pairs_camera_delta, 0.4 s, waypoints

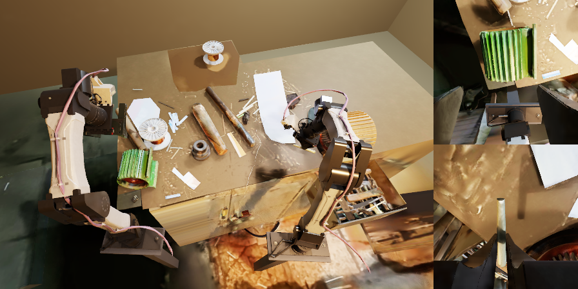R 380 7 975, -24 41 88, 42 -77 47, 9. L -352 -37 749, 2 10 99, 100 2 -2, 87. Camera 1064, 0 -54 -84

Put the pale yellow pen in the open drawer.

R: position x=+6 y=+61 z=-44 rotation rx=-0.8 ry=+14.3 rz=+24.0 grip=-9 | L: position x=+0 y=+0 z=+0 rotation rx=+0.1 ry=+0.0 rz=-0.1
